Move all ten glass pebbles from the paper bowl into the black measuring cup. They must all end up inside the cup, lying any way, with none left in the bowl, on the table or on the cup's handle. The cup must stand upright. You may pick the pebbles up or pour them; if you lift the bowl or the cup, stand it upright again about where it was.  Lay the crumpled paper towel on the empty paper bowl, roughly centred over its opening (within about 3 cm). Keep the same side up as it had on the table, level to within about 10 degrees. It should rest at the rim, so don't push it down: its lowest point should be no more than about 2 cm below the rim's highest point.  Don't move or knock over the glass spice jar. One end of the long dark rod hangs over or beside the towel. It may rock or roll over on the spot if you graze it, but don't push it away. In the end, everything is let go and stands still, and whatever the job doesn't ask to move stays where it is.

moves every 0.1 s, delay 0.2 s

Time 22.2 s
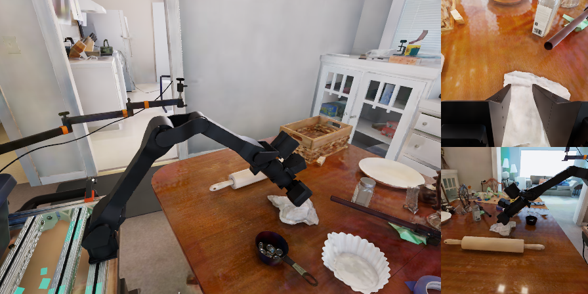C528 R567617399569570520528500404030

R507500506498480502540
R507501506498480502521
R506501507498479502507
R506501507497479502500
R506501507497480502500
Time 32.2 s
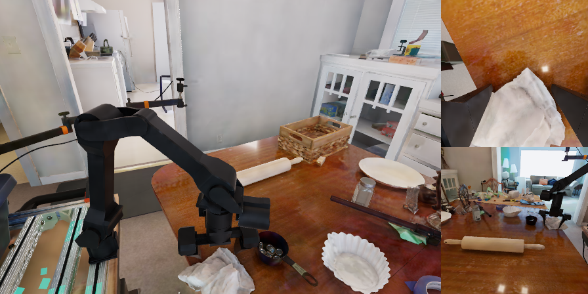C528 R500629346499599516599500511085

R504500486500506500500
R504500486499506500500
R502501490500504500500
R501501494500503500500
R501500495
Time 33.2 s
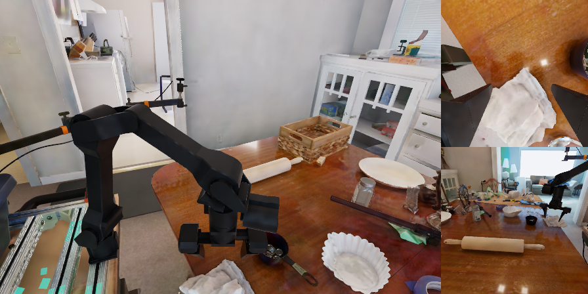C528 R502617341501599516600500500085

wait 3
R499500499500501500500
R497498497500502497500
R495496494500503493500
R492494491500505489500
R489493489500506485500
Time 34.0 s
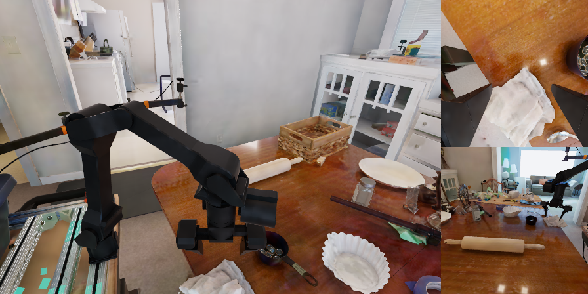C528 R501617340505599516600495497085

R487493489499507483500
R485494488498507481500
R483495488497508480500
R482497488496508479500
R482498489495507478500
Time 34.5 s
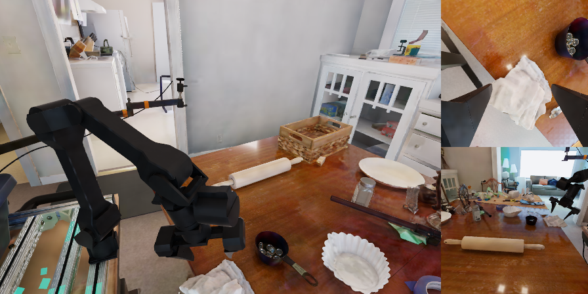C528 R494614334536593511593466485085

R482501490494507478500
R483504491492507479500
R485505492491506480500
R486506493491505482500
R488507493492505484500
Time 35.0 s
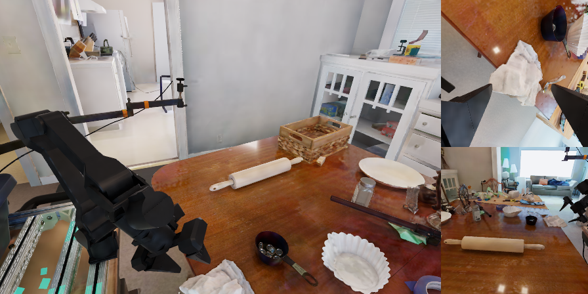C528 R485615329567574494572433481085

R491507494492504487500
R493505495493503489500
R495504496495502492500
R497503498497501495500
hold
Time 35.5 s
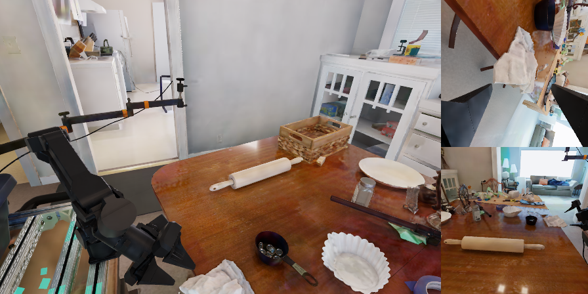C528 R481618326581556481554417486085

hold
hold
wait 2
R503505499
R506510499500500501500
R507513498
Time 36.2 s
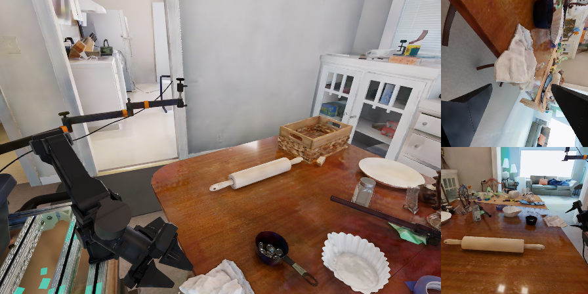C528 R481618326582553480552415488085

R505510498501501502500
R507509498
R510508498500500500500
R512508497
R512509497
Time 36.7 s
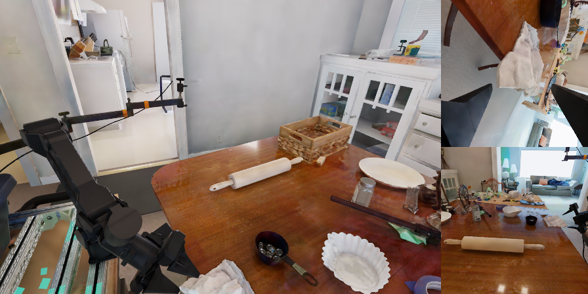C528 R485624325581556481554417487085

R512508496
R512508497
R512508497500500499500
R512508498
R507504498
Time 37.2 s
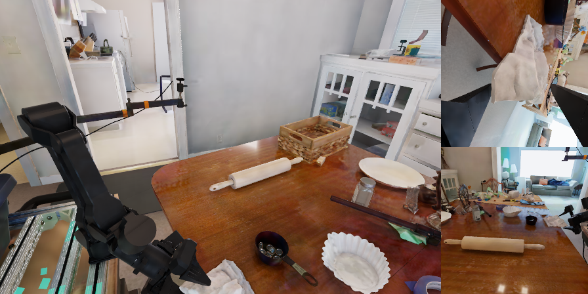C528 R491628324581555481554417487085

R502502499
R502494499499501497500
R505485499499500494500
R505480499498500492500
R504480499498500491500
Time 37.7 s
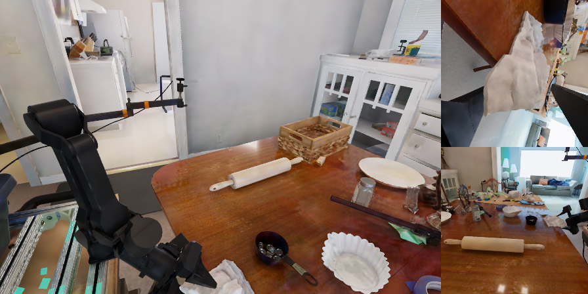C528 R494626323584551480550414488085

R503481499498500492500
R503483499499500494500
R502491500499500497460
R501497500500500499460
R500499499500500500460
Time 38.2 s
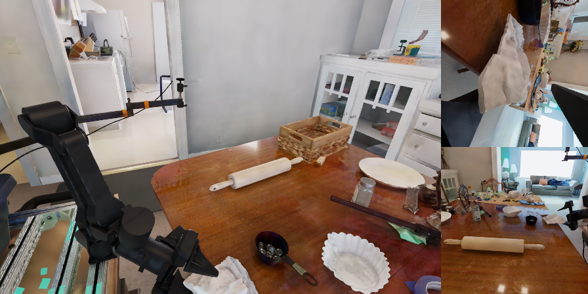C528 R495618322589541479540409491071

R500500499500501500460
R500500500500500500471
R500500500500500500480
R500501500500500500481
R501500500500500500481
